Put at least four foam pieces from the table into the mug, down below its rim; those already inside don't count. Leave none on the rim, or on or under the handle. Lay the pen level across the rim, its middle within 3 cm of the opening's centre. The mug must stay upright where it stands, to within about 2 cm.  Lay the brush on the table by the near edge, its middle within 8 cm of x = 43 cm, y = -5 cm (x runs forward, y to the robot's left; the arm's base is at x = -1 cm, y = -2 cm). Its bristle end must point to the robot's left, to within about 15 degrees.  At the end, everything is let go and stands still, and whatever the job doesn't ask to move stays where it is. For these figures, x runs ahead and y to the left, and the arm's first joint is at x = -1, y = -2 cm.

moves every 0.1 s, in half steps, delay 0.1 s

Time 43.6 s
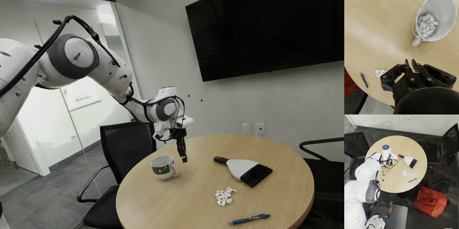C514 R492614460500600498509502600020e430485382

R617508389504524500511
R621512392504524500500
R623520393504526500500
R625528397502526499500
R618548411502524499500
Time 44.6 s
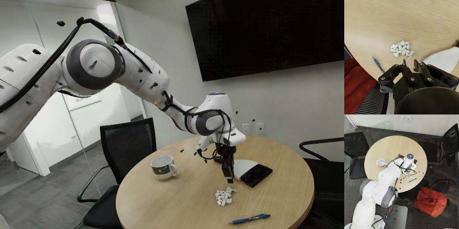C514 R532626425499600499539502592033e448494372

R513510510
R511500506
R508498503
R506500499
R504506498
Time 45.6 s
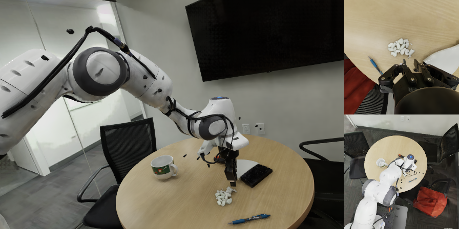C514 R534629425499600499540501592033e450498373

hold
hold
hold
hold
hold
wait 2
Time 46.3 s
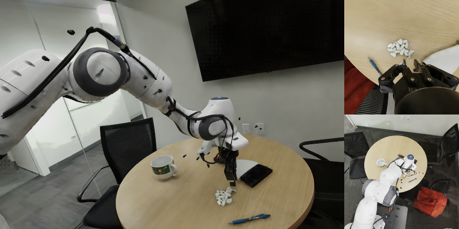C514 R534629426499600500541500591033e450499373

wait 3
R499526503499484498500
R499552507499470498500
R500550504499470498500
R503538501499478498500
R508518499499486498500
R508502499499490498500
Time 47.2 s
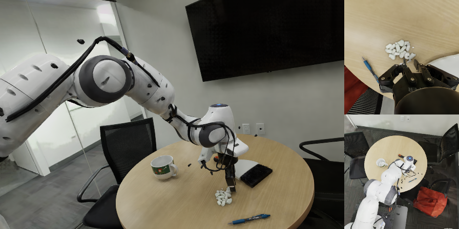C514 R532636427499600501532500595033e451502373

R508494499497492499500
R505494498497494499500
R503498497
R498500495
R498508495
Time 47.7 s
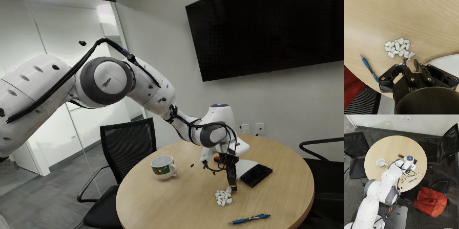C514 R534636427501600500529499596033e452503373

R496516495
R497518497
R497520499
R500516500
R501514502
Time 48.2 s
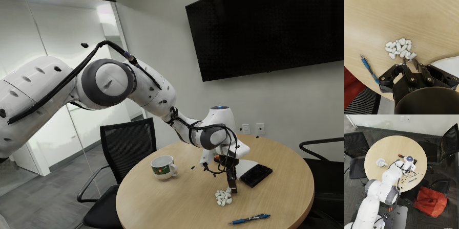C514 R533638426500600500528500596033e452504373

R503510503
R503508503
R502504504
R501504502
hold
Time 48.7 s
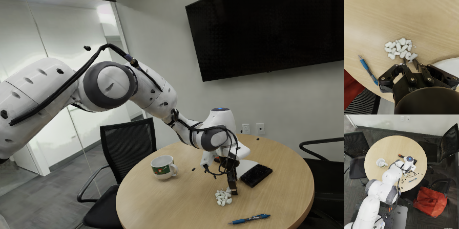C514 R533640426500600499528501596033e452506373

hold
R501500502500500500466
R501500502500500500466
R501498502500500500469
R500500500500500500480
R500500500500500500484
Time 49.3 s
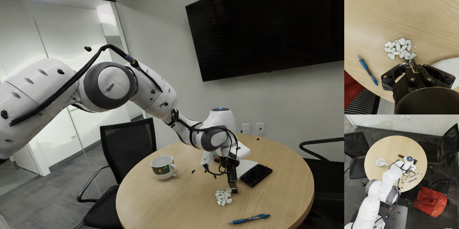C514 R534640427500600500528500596015e452506373

R500500500500500500484
R500500500500500500484
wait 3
R495474502
R488448508500498500490
R471404519500496500490
R451366528501494502490
R417350539497492503490
R388348548497492503490
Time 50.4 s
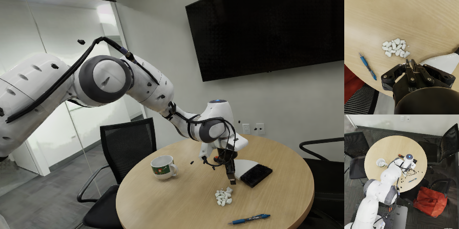C514 R533629432501600502526498597015e450500374

R359376558495494502490
R342406563495496502490
R334442565495496502490
R334466565495498502490
R339482565494498501490
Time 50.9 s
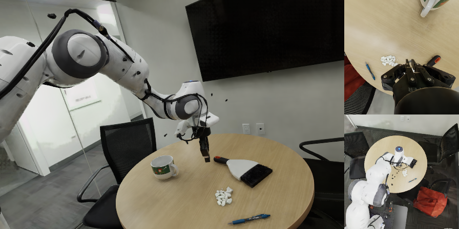C514 R511611450500600502519498598015e437485377

R346486568496498500490
R350486571
R353486574497498499490
R356484575
R357484577497498499490
